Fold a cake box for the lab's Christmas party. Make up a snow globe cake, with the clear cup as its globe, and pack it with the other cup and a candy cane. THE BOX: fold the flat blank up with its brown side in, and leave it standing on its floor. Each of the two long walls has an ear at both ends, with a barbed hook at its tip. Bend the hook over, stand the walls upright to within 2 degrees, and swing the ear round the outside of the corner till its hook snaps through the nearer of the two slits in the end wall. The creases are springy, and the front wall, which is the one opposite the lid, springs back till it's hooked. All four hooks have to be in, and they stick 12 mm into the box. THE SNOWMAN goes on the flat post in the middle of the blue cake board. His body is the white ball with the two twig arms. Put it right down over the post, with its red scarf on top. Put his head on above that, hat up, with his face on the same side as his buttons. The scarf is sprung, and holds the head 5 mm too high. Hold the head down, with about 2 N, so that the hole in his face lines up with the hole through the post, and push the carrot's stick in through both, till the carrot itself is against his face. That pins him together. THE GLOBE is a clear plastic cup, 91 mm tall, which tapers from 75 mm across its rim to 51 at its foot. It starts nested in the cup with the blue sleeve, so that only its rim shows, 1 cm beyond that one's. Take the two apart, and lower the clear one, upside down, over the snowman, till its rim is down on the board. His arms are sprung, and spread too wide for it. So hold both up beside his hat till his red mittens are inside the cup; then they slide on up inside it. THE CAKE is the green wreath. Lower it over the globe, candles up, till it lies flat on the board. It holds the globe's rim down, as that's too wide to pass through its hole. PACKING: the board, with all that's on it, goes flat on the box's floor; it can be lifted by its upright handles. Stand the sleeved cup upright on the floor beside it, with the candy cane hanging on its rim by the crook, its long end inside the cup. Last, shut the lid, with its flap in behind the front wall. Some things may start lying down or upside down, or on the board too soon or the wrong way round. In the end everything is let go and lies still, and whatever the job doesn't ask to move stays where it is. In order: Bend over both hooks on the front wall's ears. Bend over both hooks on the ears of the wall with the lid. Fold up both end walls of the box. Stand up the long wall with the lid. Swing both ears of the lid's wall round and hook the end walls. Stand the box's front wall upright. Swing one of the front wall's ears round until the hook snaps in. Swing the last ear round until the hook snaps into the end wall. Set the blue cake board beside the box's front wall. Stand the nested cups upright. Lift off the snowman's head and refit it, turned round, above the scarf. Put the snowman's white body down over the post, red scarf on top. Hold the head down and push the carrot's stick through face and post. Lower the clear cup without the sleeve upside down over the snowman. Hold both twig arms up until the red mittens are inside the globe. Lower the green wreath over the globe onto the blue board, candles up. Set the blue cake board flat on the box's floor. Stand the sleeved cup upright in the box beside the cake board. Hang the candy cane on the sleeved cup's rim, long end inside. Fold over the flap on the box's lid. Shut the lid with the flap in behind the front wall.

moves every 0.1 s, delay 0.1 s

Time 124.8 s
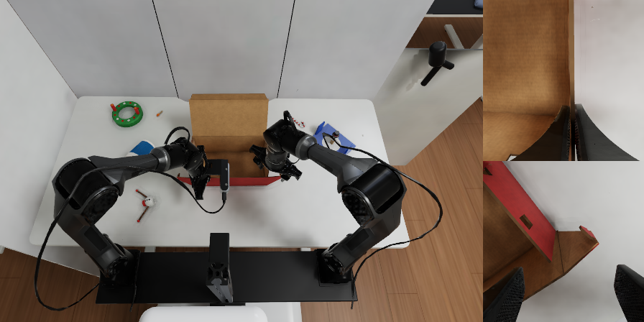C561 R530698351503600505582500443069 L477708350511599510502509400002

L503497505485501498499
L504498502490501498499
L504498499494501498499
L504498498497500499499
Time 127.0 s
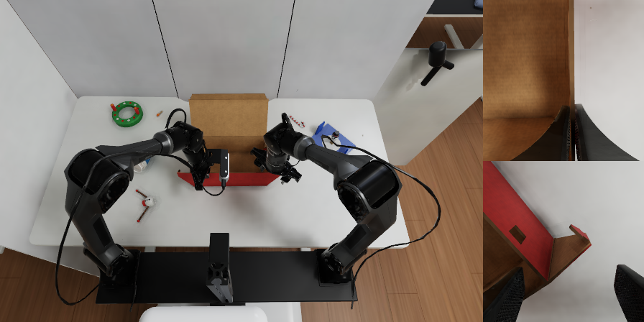C561 R531705352503600503582499443065 L477708352511599498502498400002

R494506510501488500482 L504499498
R493504510501485500487 L503499498
R492503511501482500482 L503499498
R493502511501479500488 L503499498
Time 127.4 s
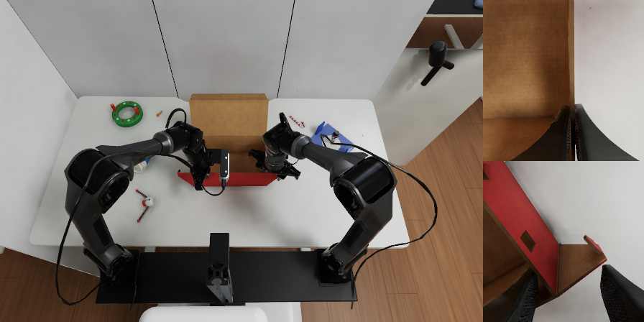C561 R530705353503600504589500454042 L477708352511599498501498400002

R494502510501476500485 L503499498
R494502509501474500490 L504499498
R494502508501475500487 L503499498
R495503507501476501492 L503500498
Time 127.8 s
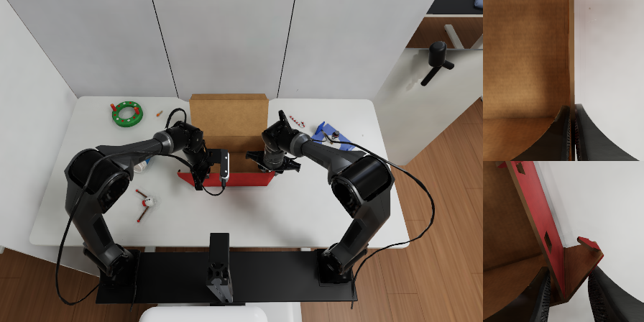C561 R529705355502600504597499478024 L477708352511599497501497400002

R495503506501478501490 L503500498
R495503505501480501493 L502500498
R495503504501487500492 L502500499
R495503504500493500495 L502500499
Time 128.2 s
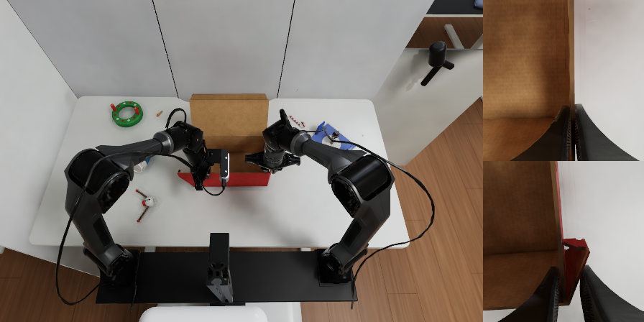C561 R528705356500600505600500498013 L477708352511599497501497400002

R495503503500497500494 L502500499
R495504503 L502500498
R495504503500498500493 L502500498
R497504503500499500495 L502500499
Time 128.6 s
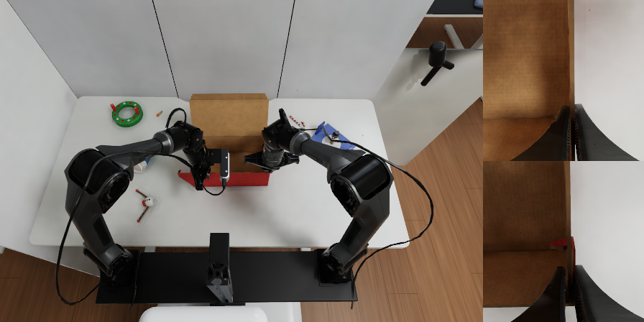C561 R528705356499600504600501501005 L478708352511599497502497400002

R497504503 L502500499
R497504503 L501500498
R497504503 L501500499
R497503503 L502500499
R497503502 L502500498
R498503501 L502500498
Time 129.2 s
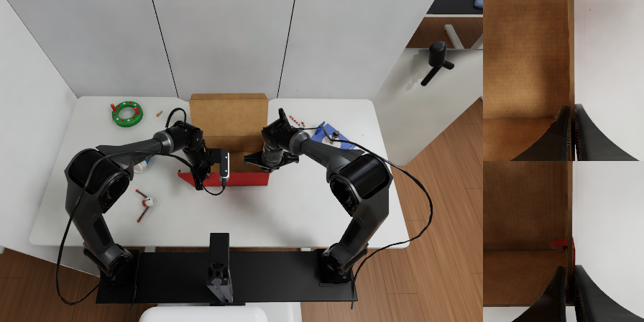C561 R527705357499600504600501501005 L477708352511599497502497400002

R498503501 L502500498
R498503501 L502500498
R498503501 L502500498
R498503501 L502500498
R498503501 L502500498
R499502501 L502500498
R499502501 L502500498
R499502501 L502500498
R499502501 L502500498
R499502501 L502500498
R499502501 L502500499
R499502501 L501500499
R499502501
R499502501 L501500499
R499502501 L501500499500501499514
R499502501 L501500499500501499514
R499502501 L501500499500501500510
L497500502
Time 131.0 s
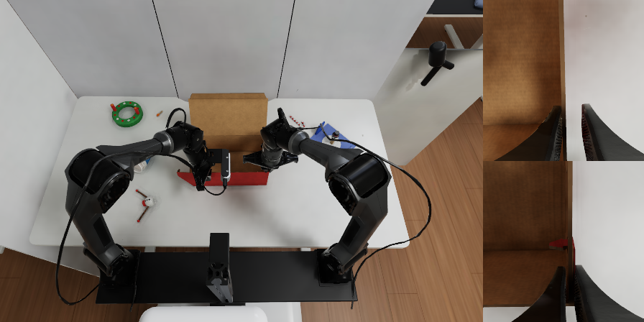C561 R527706357499600504600501502005 L479708351513599496502496400015

L497500502
L497500502
L497500502501501501516
L497500502501501501516
L495500503501501501508
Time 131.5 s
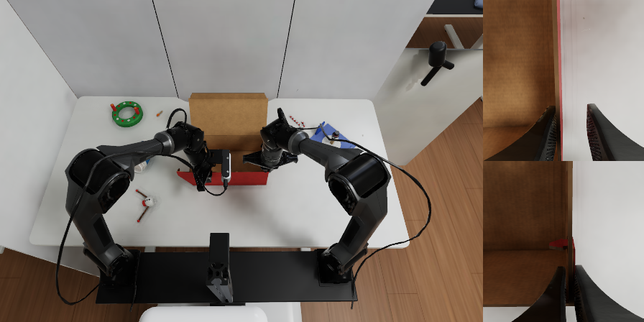C561 R526706357499600505600501500005 L480708350514599495502495400029

R502500499 L494500505
L493500505
L493500506
R502500499 L493485505
L493471505
L491465505501490502500
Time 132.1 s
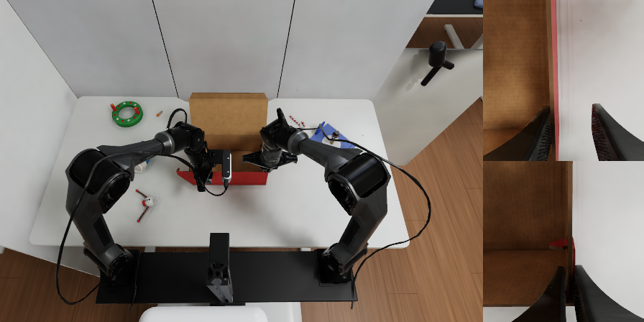C561 R526706357499600505600501501005 L480706350513599494501493400029

L488464506502480502500
L483474507501462503511
L478484509501449504511
L476491511501440504512
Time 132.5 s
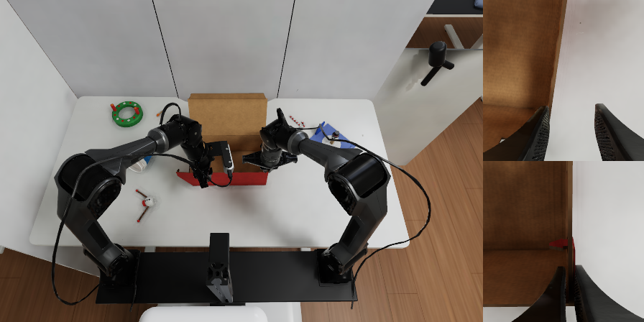C561 R526706357499600505600501501005 L478698349514599495534491406039

L474495511501437505508
L474495512502436505511
L474494514503435505508
L474494515503435504511
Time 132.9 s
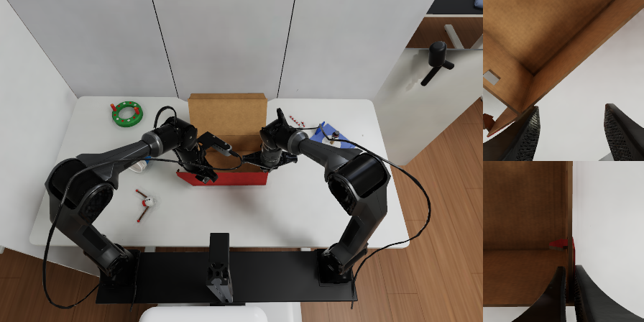C561 R526706357499600505600501501005 L473698347508600498587492451052

L474494515504435504508
L474494514503435504511
L473494513503435505508
L474499512503443505508
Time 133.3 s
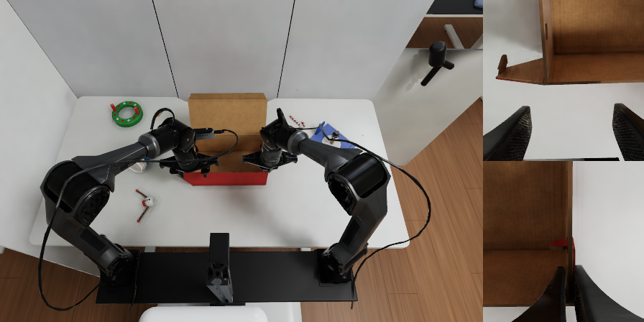C561 R526706357499600505600501501005 L468697348503600501598497521065

L475503512503451505505
L480502511503470504500
L484500511504485503500
L487500510504495503500
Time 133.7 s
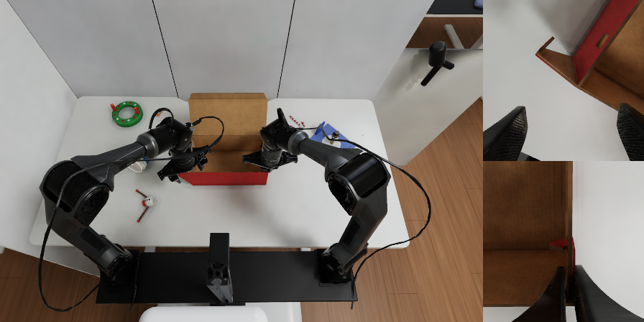C561 R526706357499600505600501501005 L465698348500600501581500558069

L488499510504498503500
L488499511504499503500
L489498511504500503500
L489498511504500503500
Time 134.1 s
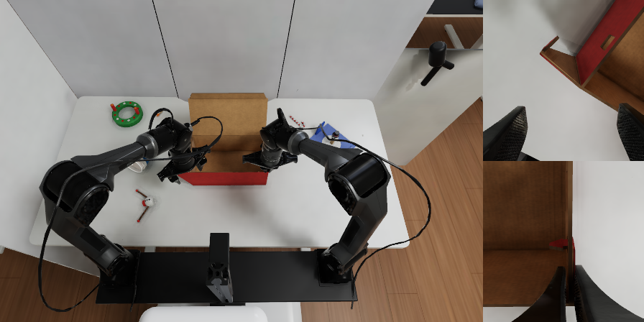C561 R527706357499600505600501501005 L465698348500600500581500559069

L489498511504500503500
L489498512504500503500
L489498511504500503500
L491498510504500502500
L493498508503500502500
L493498508503500501500
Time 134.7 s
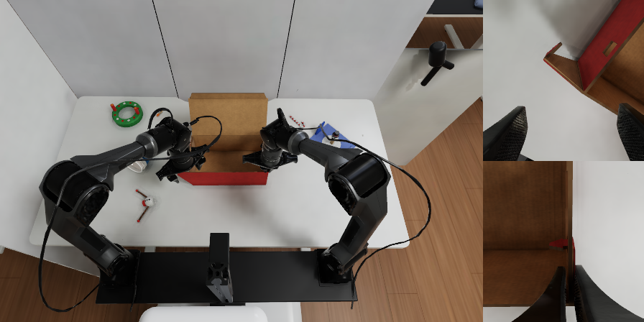C561 R527706357499600505600501501005 L464698349498600501581501559069

L493498508503500501500
L494498508503500501500
L494499507503500501500
L494498507503500501500
L494498507503500501500
L494499507503500502500
L494499507503500502500
L494498507503500502500
L494498507
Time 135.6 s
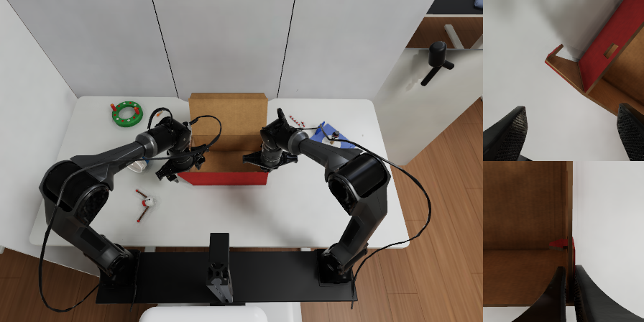C561 R527706357499600505600501501005 L463698349498600501581501559069

L494498507
L494498507
L493508508503500501500
L494517508
L494525508
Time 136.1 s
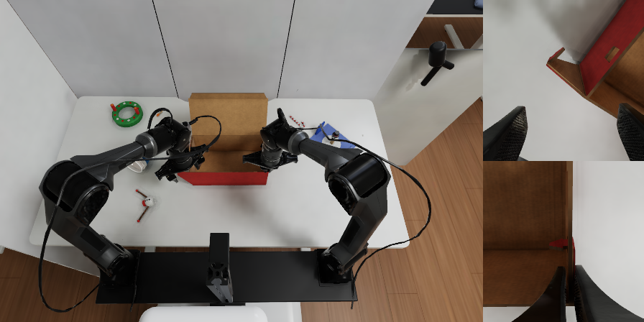C561 R527706357499600505600501501005 L463700350498600502581501559069

L494529509
L497519510502503501490
L499509512502507501490
L501502512502511501481
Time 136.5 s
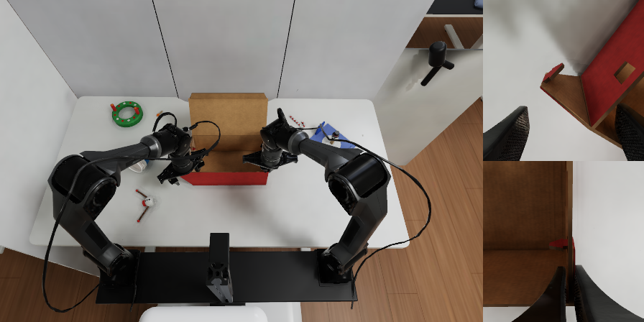C561 R527706357499600505600501501005 L462707351498600502581501558060

L502500512502515501486
L502500512502518501482
L501500512502521501488
L501499511502524501484
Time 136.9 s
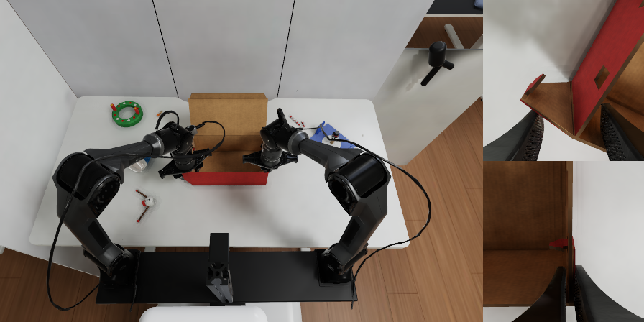C561 R527706357499600505600501501005 L464707354498600503590500544038

L501500510502526501489
L500500508501526501486
L500500507501525500491
L500500506501522500489
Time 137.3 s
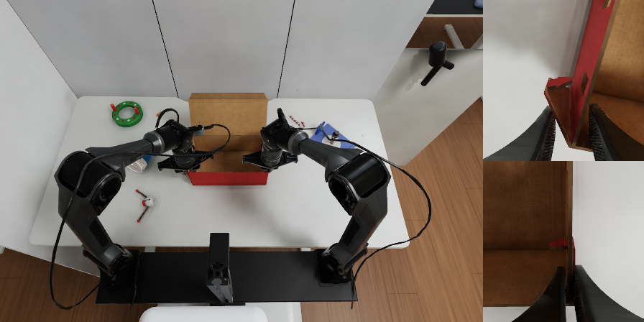C561 R527706357499600505600501501005 L463707356499600504598501519021

L501500505501519500492
L502500504501512500491
L503500503501507500494
L503500503501503500495
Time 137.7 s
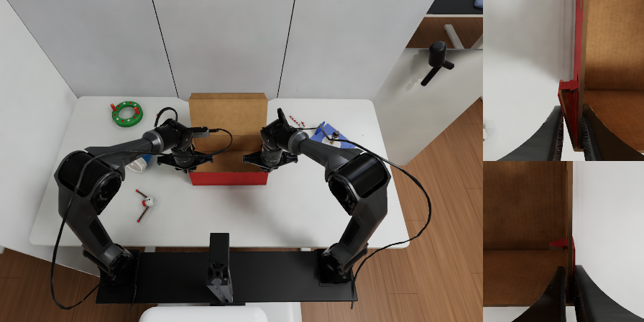C561 R527706357499600505600501501005 L464707356499600504600500504010

L502500503
L502500503501502500492
L501500503501501500494
L501500503
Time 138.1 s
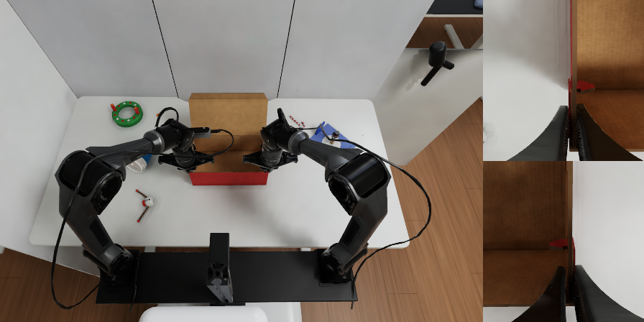C561 R527706357499600505600501501005 L464707356500600504600500502005

L501500503
L501500503
L501500503
R499500498 L501500501
R499500496 L501500498
R499500496
R500500497
R500500497500500500527 L500501499500500500526
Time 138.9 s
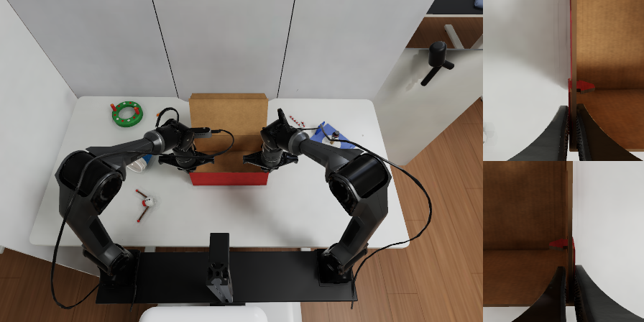C561 R527706357499600505600501501005 L464707356500600504600500502005

R500500498500500500527 L500501499500499500526
R499500498501500500519 L500500499500500500519
R497497501
R496496502
